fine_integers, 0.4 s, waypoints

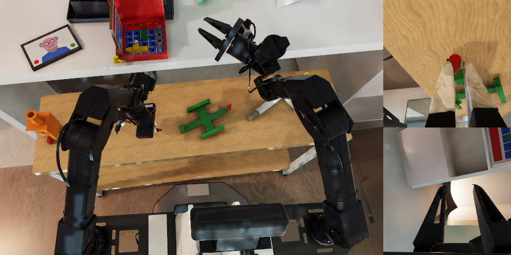R 515 -14 159, 52 82 25, -21 40 -89, 31. L 354 157 -140, -2 -26 -97, 99 -10 1, 11. Camera 6 55 705, 38 -3 -93, -6 -100 0
51530,-1449,15851,-11706,6160,-1330,3135,35421,15673,-13969,21869,19759,-2813,1132

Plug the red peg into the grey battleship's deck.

51532,-1452,15864,-11698,6148,-1343,3214,38644,15949,-8664,24458,15032,1339,0
